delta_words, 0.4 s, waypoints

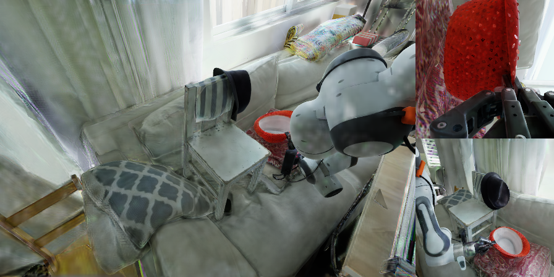R 342 689 726, -20 3 98, 1 -100 4, 6. Camera 884, -5 69 73, 100 7 0

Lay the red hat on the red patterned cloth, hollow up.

R left 9 down 19 tipnear 1 ccw 1 close 6
